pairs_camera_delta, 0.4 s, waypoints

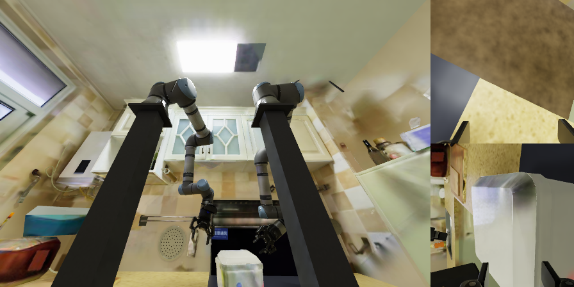R 254 619 742, -86 30 -41, 47 78 -41, 56. L -82 526 662, -12 53 -84, -87 -47 -17, 88. Camera 305, 0 -83 55

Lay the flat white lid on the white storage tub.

R: position x=+17 y=-73 z=+54 rotation rx=+0.4 ry=+0.0 rz=+0.0 grip=+31 | L: position x=+0 y=+0 z=+0 rotation rx=+0.0 ry=-0.1 rz=+0.0
